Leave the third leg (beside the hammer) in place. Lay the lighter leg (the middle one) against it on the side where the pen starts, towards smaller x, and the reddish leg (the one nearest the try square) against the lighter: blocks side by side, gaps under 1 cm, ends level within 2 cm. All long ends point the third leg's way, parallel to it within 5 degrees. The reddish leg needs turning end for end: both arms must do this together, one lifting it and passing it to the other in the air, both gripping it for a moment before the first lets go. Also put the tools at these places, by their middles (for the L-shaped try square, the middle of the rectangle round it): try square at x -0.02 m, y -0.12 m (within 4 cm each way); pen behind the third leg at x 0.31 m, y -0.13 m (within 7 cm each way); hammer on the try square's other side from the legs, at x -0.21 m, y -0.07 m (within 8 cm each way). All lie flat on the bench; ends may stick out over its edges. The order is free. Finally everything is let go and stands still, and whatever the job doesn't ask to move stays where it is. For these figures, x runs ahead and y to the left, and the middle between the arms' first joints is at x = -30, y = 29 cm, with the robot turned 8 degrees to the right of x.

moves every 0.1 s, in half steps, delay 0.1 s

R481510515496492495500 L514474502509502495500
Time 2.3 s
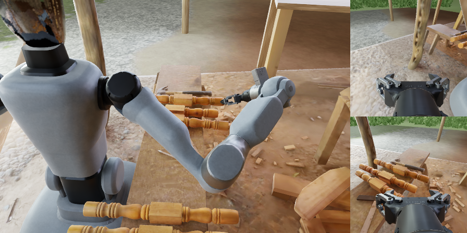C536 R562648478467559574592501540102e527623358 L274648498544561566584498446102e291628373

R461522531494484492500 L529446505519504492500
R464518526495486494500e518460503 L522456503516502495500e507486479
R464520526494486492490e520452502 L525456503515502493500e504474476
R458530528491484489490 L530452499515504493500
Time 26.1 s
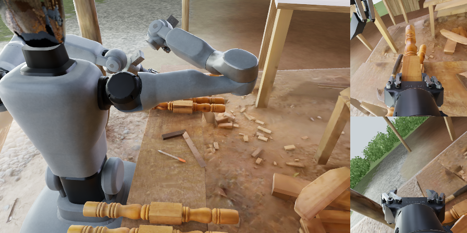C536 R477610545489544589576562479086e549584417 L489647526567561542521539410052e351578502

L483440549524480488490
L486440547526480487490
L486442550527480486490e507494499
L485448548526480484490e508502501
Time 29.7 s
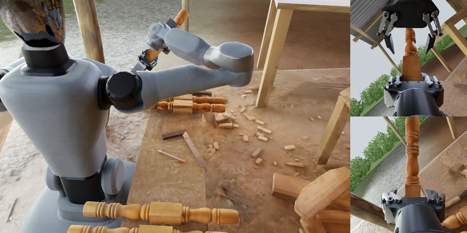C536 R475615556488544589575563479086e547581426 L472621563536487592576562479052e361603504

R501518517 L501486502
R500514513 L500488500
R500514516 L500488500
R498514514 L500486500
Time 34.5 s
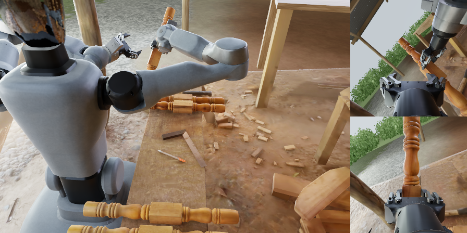C536 R475626565474552581592539505052e546580433 L450602546541517590559571460090e333571496

R505492503502480483490 L442508482487500503500
R505492503501476479490 L436522484483500504500
R502494503501474479490 L458522490487500503500e463468466
R501492504503474478490 L483522495492500503500e497460480
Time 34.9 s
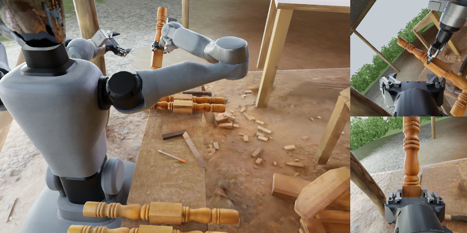C536 R477628564468557575594526521052e545579433 L440599543542522588560567456090e323562488

R501494504503474478490 L493526498495500507500
R501494504501474479490 L492530499494498505500
R501492504501476479490e487462513 L494530499494498505500
R501492504502476480490e484454512 L494530499494500505500e509478493
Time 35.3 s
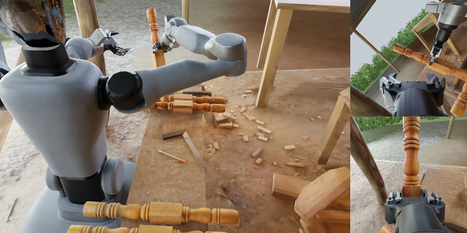C536 R478629564463563568591511539052e544575435 L440599543542522588559568456090e323557486

R502492503501476479490 L493530501494500502500e508474491
R507494502501478479490 L491526502495498504500
R504496499499476480490 L492530499494498505500
R503500495499476480490e477446510 L492528499494498505500
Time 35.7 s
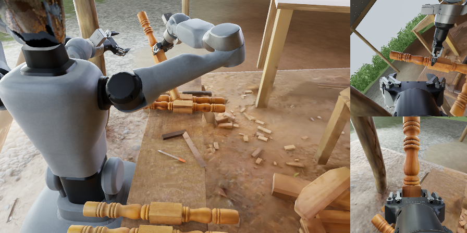C536 R479630563461570560583498556052e541568437 L440599543542521588559567456090e324554485

R508508488498476478490e475438507 L492528499494498505500
R515514480496474475490 L493528501494500505500
R522522473494476477490 L493528501494500505500e505488493
R521530463493476478490 L491526502495498504500e506486495
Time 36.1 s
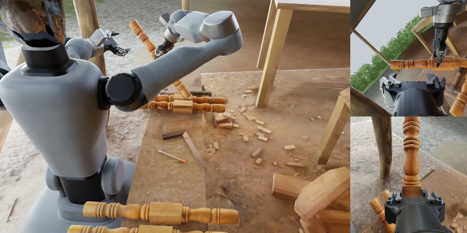C536 R483634559463579549569488571052e537559439 L440599543542522588559567455090e324554484

R521534455489476480490e478452497 L493526501495498504500
R519536454491478482490e473446498 L490530500494498505500
R522526467493486482490 L490528500494498505500
R521530463492488486490 L490528500492498503500
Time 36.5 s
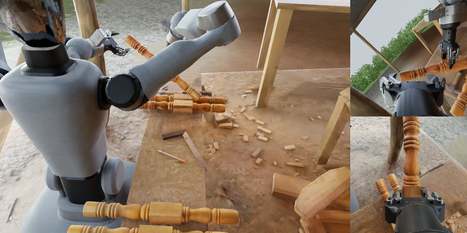C536 R487642550468587538556485581052e534553439 L440599543542521588559568456090e325552484

R517534453489484486490 L491528502492498503500
R518536452489484486490e482470499 L493528501494498505500
R517536453490484485490e478466502 L493526501495500504500
R521538450489484483490 L493526501495500504500
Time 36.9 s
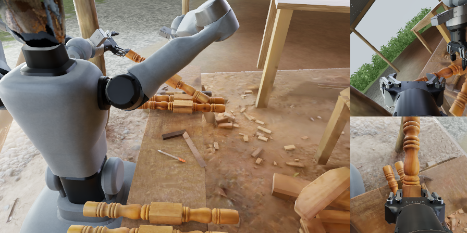C536 R491650541473592527545487589052e532549439 L441599543542521588559568456090e325552483

R521540450489484486490 L490530500492498503500e503494498
R520540451489484486490 L490530500492498503500e505492496
R520542451490484485490 L493526501494498505500
R517540451490484485490 L493528501494498505500
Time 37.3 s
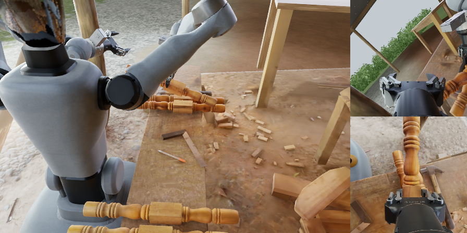C536 R497658531481597517532490594052e529546440 L440599543542522588559567455090e325551483

R517540448488484484490e479480512 L493528501495498504500
R519542449488482484490e478480515 L490526503495498504500
R521542450488484484490 L491528502494500505500
R520548451489486486490 L491528502494498505500
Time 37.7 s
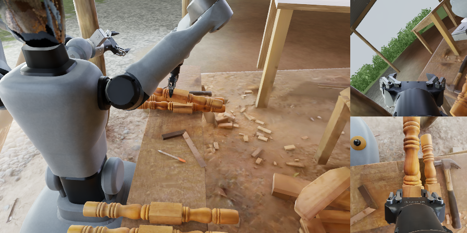C536 R501666521491599507520495598052e526544442 L441599543542522588559568455090e326550483

R517554453489484486490 L490528503494498505500
R515552455490486487490 L491528502492498503500
R507552474494492492490 L490526503494498502500
R501550492 L490524503495498504500
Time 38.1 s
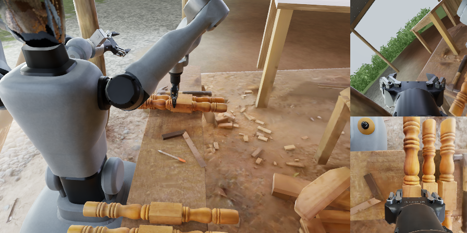C536 R504677514498600500511500599052e525545446 L441599543542522588559568455090e326550483

R500542500 L490526503495498504500
R500532503 L490528503494498505500
R499522506 L490528500492498503500
R498518504 L490528500492498503500
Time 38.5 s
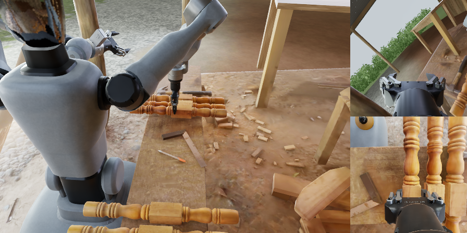C536 R504684513499600499511501599052e525548450 L441599543542522588558568455090e326550483

R498516504 L491526502495498504500
R498512504 L491526502495498504500
R498510504 L491528502492498503500
R499510506 L491528502492498503500
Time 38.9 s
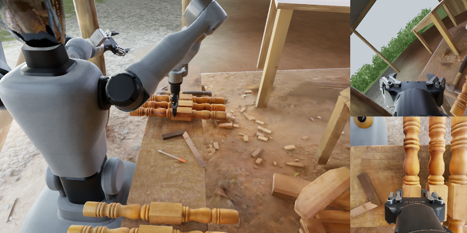C536 R504687513499600499511501599052e525550452 L440599543542522588559568456090e326550483

R499510506 L493526501495498504500
R499510506 L491526502495498504500
R498506504 L493528501492500503500
R500500500 L500500500500500500500
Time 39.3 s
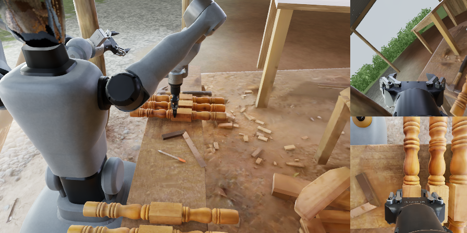C536 R504688514499600499511501599052e525550453 L441599543542522588558568455090e326550483

R500500500 L500500500500500500500
R500494503 L499514498
R500492500 L494526502494500502500
R498494501 L491524502494498502500
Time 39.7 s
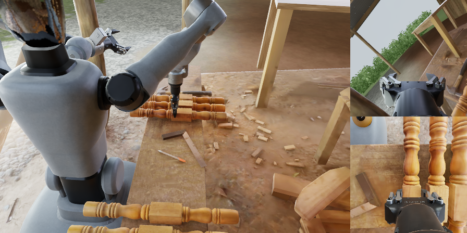C536 R504688513499600499511501599052e525550452 L442596542543519588559568456090e326550483

L490528503494498505500
L491528502494498505500
L493526501494498505500
L491526502495498504500
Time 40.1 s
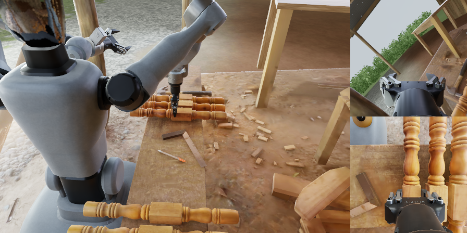C536 R504688513499600499511501599052e525550452 L442596542543519588559568456090e326550482

L492524503495498504500
L491528502492498503500
L491528502492498503500
L492526503495498504500
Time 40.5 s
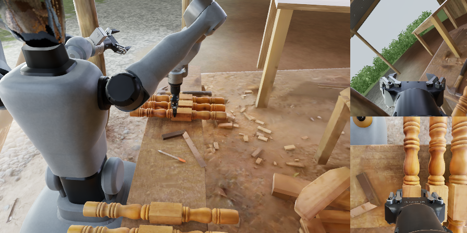C536 R504687513499600499511501599052e525550452 L442596542543519588559568456090e326550482

L492526503495498504500
L491528502492498503500
L491528502492498503500
L492526503495498504500
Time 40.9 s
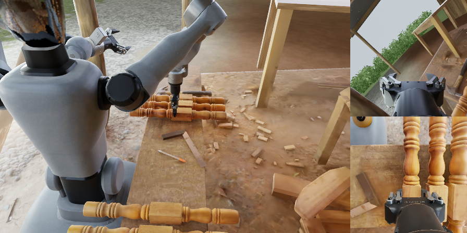C536 R504687514499600499511501599052e525550452 L442596542543519588559568456090e326550483

L492526503495498504500
L491528502492500503500
L490528503492498503500
L490526503495498504500
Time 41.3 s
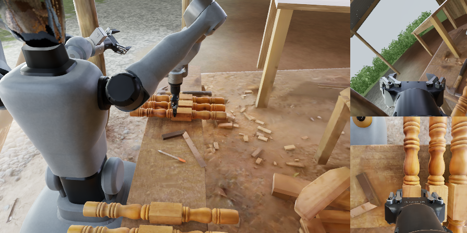C536 R504687514499600500511501599052e525550452 L442596542543519588559568456090e326550483

L492528503495498504500
L491530502494498505500
L491530502492498503500
L491528502492498503500
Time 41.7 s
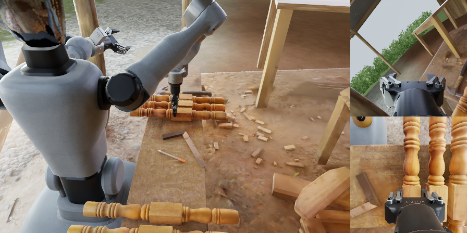C536 R504687514499600500511501599052e525550452 L442596542543519588559568457090e326550483

L491528502494498505500
L492526503495498504500
L492526503495498504500
L491528502492498503500
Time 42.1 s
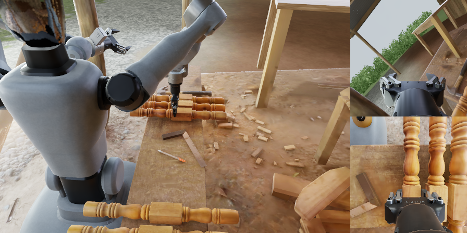C536 R504687514499600500511501599052e525550452 L442596542543519588559568457090e326550483

L491528502492498503500
L492526503495500504500
L492526503495500504500
L490528503492498503500
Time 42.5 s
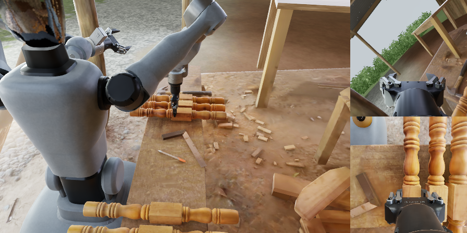C536 R504687514499600500511501599052e525550452 L442596542543518588559568457090e326550483

L490528503492498503500
L491526502494498505500
L491526502495498504500
L491526502494498502500
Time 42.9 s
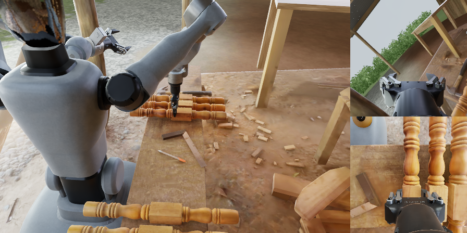C536 R504687514499600500511501599052e525550452 L442596542543519588559568457090e326550482

L491528502492498503500
L491530502494498505500
L493526501494498505500
L491526502495498504500
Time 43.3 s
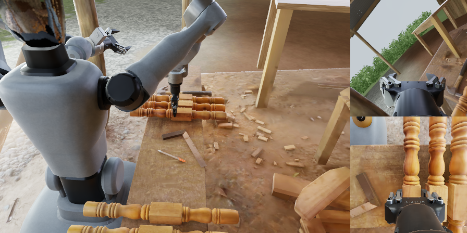C536 R504687514499600500511501599052e525550452 L442596542543519588559568456090e326550482

L492524503495498504500
L492528503492498503500
L491530502492498503500
L491526502495498504500
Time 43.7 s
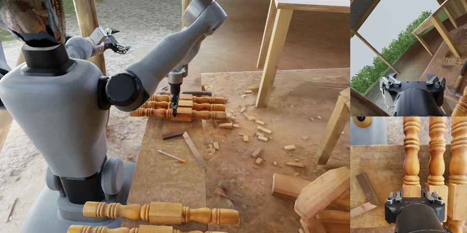C536 R504687514499600500511501599052e525550452 L442596542543519588559568457090e326550482

L491526502495498504500
L493528501492500503500
L493530501492500503500
L491528502495498504500
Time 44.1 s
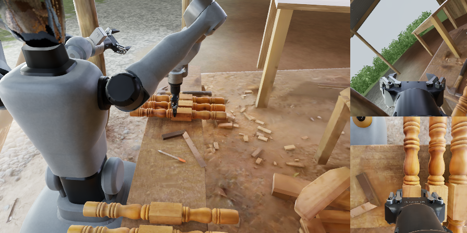C536 R504687514499600500511501599052e525550452 L442596542543519588559568456090e326550482

L491528502495498504500
L493530501494498505500
L493530501492498503500
L491528502492498503500
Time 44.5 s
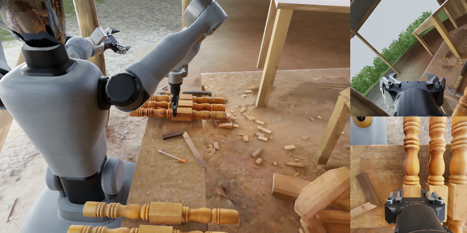C536 R504687514499600500511501599052e525550452 L442596542543519588559568457090e326550483

L491526502494498505500
L491526502494498505500
L492526503495500504500
L492526503494500502500
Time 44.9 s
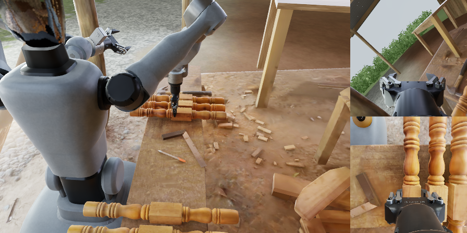C536 R504687514499600500511501599052e525550452 L442596542543519588559568457090e326550482

L490530503492498503500
L491530502492498503500
L491528502494498505500
L491528502494498505500
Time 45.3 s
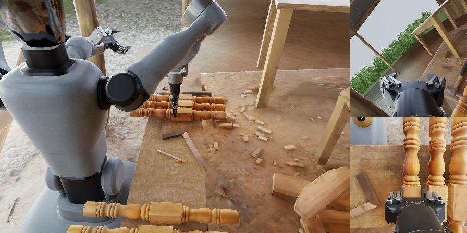C536 R504687514499600500511501599052e525550452 L442596542543519588559568456090e325550482

L491528502495498504500
L491526502495498504500
L493528501492498503500
L493530501492498503500
L493526501494498505500
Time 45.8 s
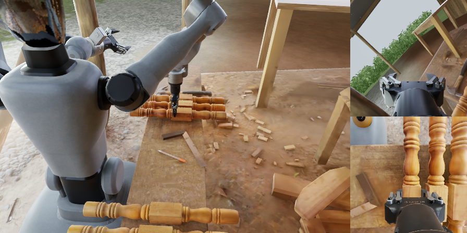C536 R504687514499600500511501599052e525550452 L441596542543519588559568457090e326550482

L493526501495498504500
L494526502495500504500
L494528502492500503500
L490530503492498503500
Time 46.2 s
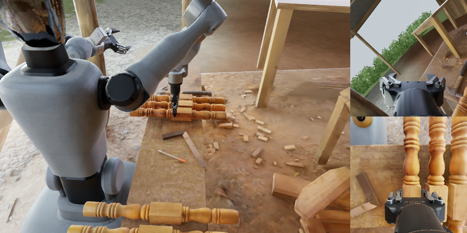C536 R504687514499600500511501599052e525550452 L442596542544519588559568456090e326550483

L490526503495498504500
L490526503495498504500
L490528503492498503500
L491528502492498503500
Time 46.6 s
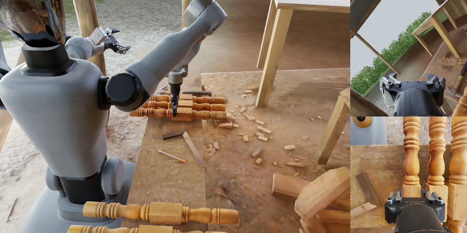C536 R504687514499600500511501599052e525550452 L442596542543519588559568456090e326550482

L491528502494498505500
L491526502495498504500
L491526502495498504500
L491528502492498503500
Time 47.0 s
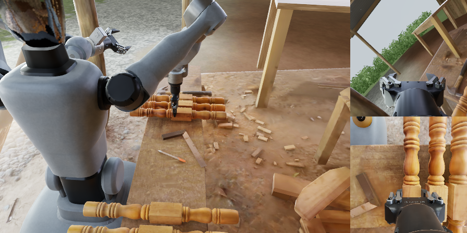C536 R504687514499600500511501599052e525550452 L442596542543519588559568457090e326550482

L493530501492498503500
L493528501494498505500
L493526501495498504500
R500500500498500501514 L492526503495498504500
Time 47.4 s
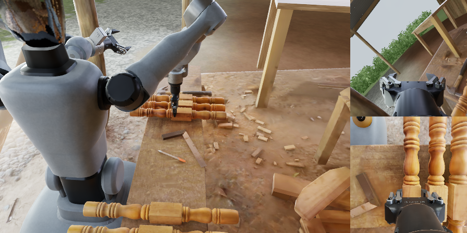C536 R504687514499600500511501599052e525550452 L441596542543519588559568457090e326550482

R500498500498500501513 L494526502492500503500
R501490502504500505511 L491528502492500503500
R500484500509500511500 L490524503495498504500
R511480494519500511500 L491526502495498504500
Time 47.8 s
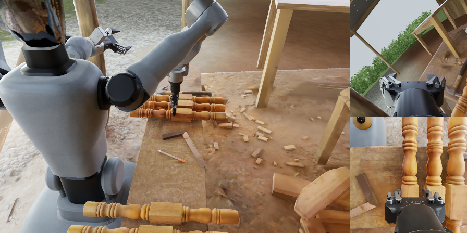C536 R503685515495600503511498599063e528550447 L442596542543519588559568456090e325550482

R518478491527500509500 L491528502495498504500
R520488497529498508517 L491528502494498505500
R519502505529498508517 L493530501492498503500
R517510505521500507521 L493528501492498503500
